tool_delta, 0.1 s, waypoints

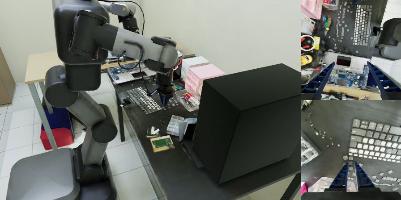R 81 745 1012, 1 100 0, -64 0 76, 18. L -92 579 1298, 19 95 -26, -81 0 -59, 101. Camera 774, 0 58 81, 100 0 0

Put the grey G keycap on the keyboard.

R497499507500500500501 L500500500500500500500
